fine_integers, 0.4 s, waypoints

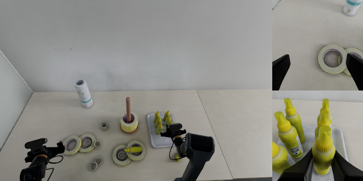R 368 -317 67, 90 9 -42, 9 -100 0, 29. L 204 365 198, 71 26 -66, 31 -95 -4, 99. Camera -92 -54 963, 66 -4 -75, -4 -100 2
36810,-31687,6740,-26063,-1226,-16567,2890,20408,36472,19826,-26897,-4013,-12104,9911

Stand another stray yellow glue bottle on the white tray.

36719,-31648,6357,-26071,-1297,-16457,5520,20457,36430,19810,-26957,-4115,-12146,9942
